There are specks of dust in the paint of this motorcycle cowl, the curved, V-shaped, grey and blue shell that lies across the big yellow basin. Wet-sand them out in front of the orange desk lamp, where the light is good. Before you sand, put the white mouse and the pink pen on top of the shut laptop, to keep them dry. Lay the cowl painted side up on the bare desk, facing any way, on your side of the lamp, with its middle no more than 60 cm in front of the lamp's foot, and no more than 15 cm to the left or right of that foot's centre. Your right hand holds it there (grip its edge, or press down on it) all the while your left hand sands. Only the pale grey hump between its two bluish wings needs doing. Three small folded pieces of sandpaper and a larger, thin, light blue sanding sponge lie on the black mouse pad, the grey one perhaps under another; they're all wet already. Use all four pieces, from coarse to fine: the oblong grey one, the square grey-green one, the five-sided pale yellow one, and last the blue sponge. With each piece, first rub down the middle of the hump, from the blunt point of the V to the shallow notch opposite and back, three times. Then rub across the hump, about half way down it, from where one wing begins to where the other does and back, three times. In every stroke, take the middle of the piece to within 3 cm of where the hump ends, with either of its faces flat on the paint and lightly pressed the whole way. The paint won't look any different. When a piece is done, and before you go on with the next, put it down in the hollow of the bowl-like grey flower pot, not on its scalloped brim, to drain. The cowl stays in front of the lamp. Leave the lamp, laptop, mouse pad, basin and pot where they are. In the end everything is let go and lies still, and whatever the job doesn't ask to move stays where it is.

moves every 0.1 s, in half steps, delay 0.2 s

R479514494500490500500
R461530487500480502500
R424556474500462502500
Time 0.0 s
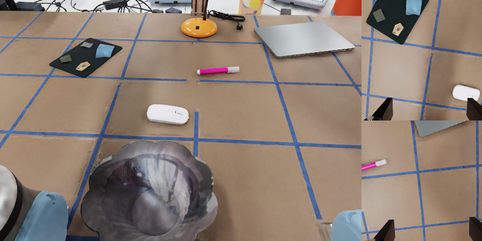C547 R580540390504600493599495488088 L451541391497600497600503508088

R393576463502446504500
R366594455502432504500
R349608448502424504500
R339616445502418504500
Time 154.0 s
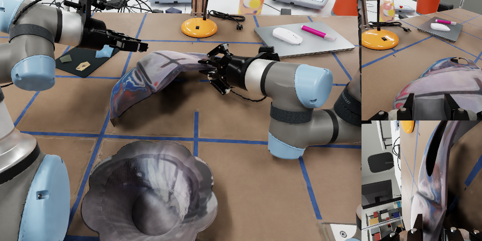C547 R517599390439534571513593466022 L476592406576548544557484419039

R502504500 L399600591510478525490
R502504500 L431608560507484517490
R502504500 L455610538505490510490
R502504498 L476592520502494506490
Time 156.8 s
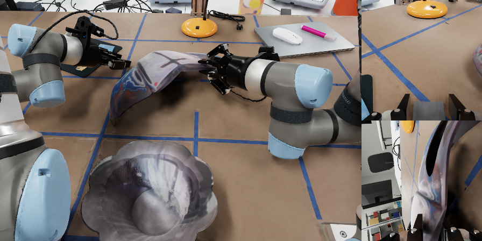C547 R517599390439534571513593466022 L457617424560556558569500428050

R502504498 L506502501
R502504498 L506502499
R502504498 L504500500
R502504498
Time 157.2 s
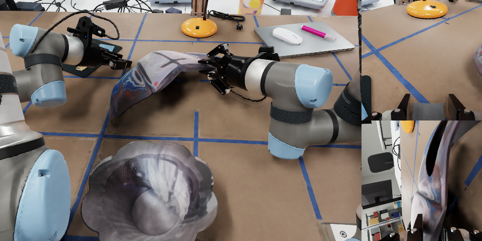C547 R517599390439534571513593466022 L458617424560556558569500428049

R502504498
R502504498
R502504500
R502504500
R502504500
R502504498 L500500500500500500460
R502504498 L500500500500500500460
R502504498 L500500500500500500460
R502504498
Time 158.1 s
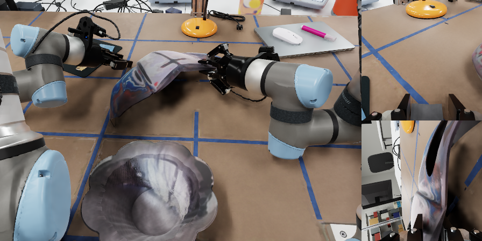C547 R517599390439534571513593466022 L459617424560556558569500428049

R502504498 L500500500500500500462
R502504498 L500500500500500500462
R502504500 L500500500500500500462
R502504500
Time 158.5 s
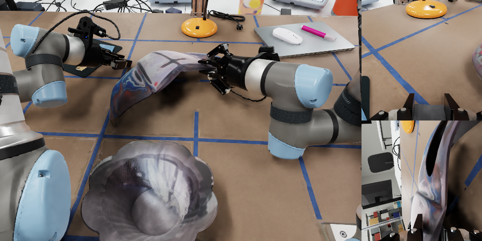C547 R517599390439534571513593466022 L459617424560556558569500428039

R502504500
R502504498
R502504498
R502504498
R502504498
R502504498
R502504498
R502504500
R502504500
R502504500
R502504498
R502504498 L500476498
R502504498 L502452496498498498490
R502504498 L514430471493484493490
R502504498 L526416448489472487490
R502504498 L545408412482452477490
R502504500 L561402385479436470490
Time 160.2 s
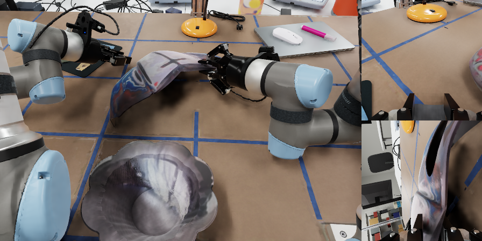C547 R517599390439534571513593466022 L459613423559556558571499429039

R502504498 L569402366475426466490
R502504498 L572402357475422464490
R502504498 L565418370477430468490
R502504498 L557434385482438471490
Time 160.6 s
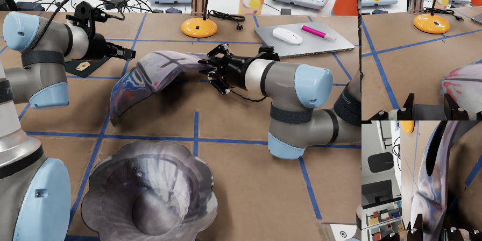C547 R517599390439534571513593466022 L466601411550555566585485449039

R502504498 L545466412486454479490
R502504500 L537494437491468485490
R502504500 L527512460495480490490
R502504500 L520522476498490494490
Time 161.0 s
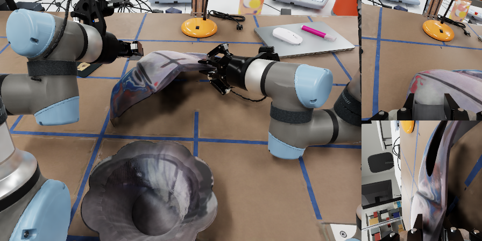C547 R517599390439534571513593466022 L473593397538556573592471474039

R502504498 L513520485498494496490
R502504498 L507516491
R502504498 L504510496
R502504498 L502506496
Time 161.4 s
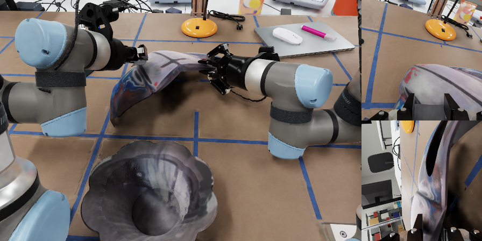C547 R517599390439534571513593466022 L476595393535556575593468480039

R502504498 L500504498
R502504498
R502504500
R502504500
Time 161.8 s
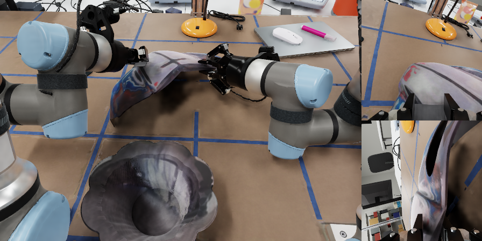C547 R517599390439534571513593466022 L476596393535556575593467481039

R502504500
R502504498
R502504498 L500502500
R502504498
R502504498 L502502500
R502504498 L502502500
R502504500 L502502500
R502504500 L502504500
R502504498
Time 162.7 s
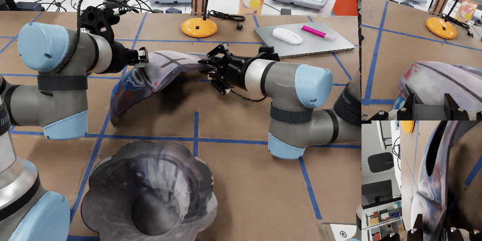C547 R517599390439534571513593466022 L476596393535556575593467481039

R502504498
R502504498 L502502500
R502504498 L502502500
R502504498 L502504500
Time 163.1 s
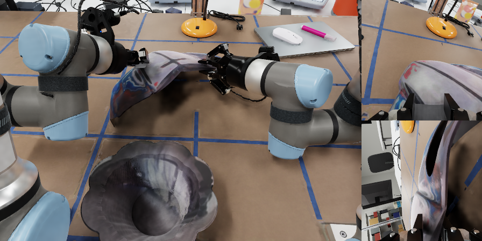C547 R517599390439534571513593466022 L476597393535556575593467481039

R502504498
R502504498
R502504498 L502502500
R502504500 L502502500
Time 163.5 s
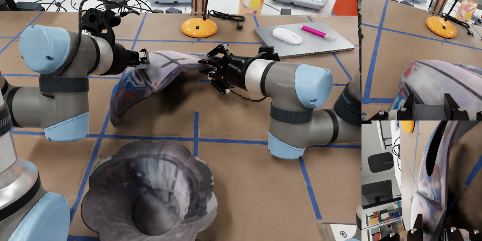C547 R517599390439534571513593466022 L476597393535556575593467481039

R502504500 L502504500
R502504500 L500500500
R502504498
R502504498 L498498498
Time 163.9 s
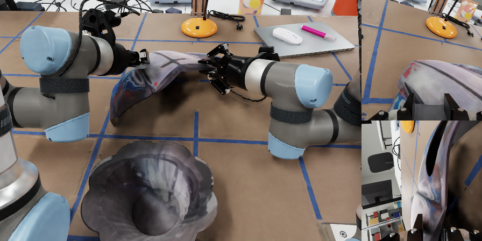C547 R517599390439534571513593466022 L476597393535556575593467481039

R502504498 L498496498
R502504498 L498494498
R502504498 L498494498
R502504500 L498496498
R502504498 L500496500
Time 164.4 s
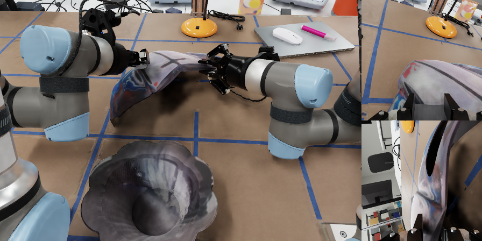C547 R517599390439534571513593466022 L477597393535556575593467481039

R502504498 L504496504
R502504498 L508498505
R502504498 L513498507502500502490
R502504498 L517500509
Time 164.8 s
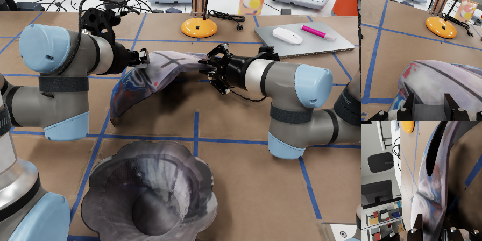C547 R517599390439534571513593466022 L477597393535556575593467481039

R502504500 L517500511
R502504500 L519502510500498502490
R502504500 L519502510
R502504498 L519502510
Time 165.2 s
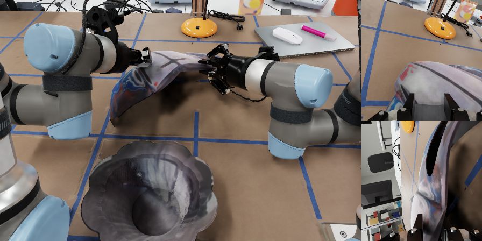C547 R517599390439534571513593466022 L478596394535556575593468481039

R502504498 L519502510498500504490
R502504498 L519504510
R502504498 L519504508
R502504498 L519502508
